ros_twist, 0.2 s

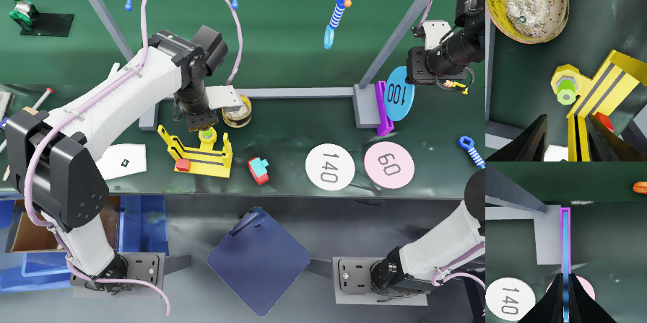R 425 -361 176, 25 0 -97, 2 -100 0, 4. L 348 115 108, 2 -1 -100, -93 -37 -1, 34. Camera 55 3 715, 30 2 -95, 2 -100 -2

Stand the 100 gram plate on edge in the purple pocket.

right_twist: {linear: {x: -0.003, y: 0.002, z: -0.010}, angular: {x: 0.02, y: -0.03, z: 0.04}}
right_gripper: {position: 0.000}
left_twist: {linear: {x: 0.000, y: 0.000, z: 0.000}, angular: {x: 0.00, y: 0.00, z: 0.00}}
left_gripper: {position: 0.035}
